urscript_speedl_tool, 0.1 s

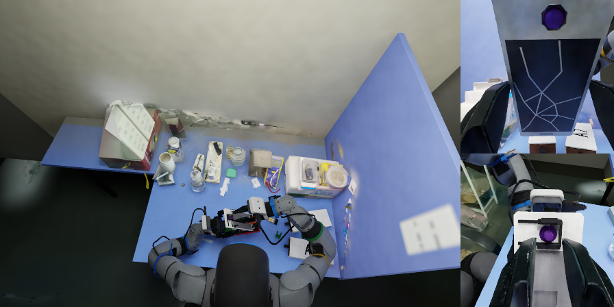R 33 772 201, -92 37 -11, -12 -1 99, 21. L 32 830 201, 84 -53 11, 13 0 -99, 64. Camera 1026, 1 87 50, 100 -2 0

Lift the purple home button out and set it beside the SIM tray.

speedl(in_tool([-0.003, -0.002, 0.017, 0.00, 0.00, 0.00]), a=5) # right
rq_move(185) # right
speedl(in_tool([0.000, 0.000, 0.000, 0.00, 0.00, 0.00]), a=5) # left
rq_move(94) # left
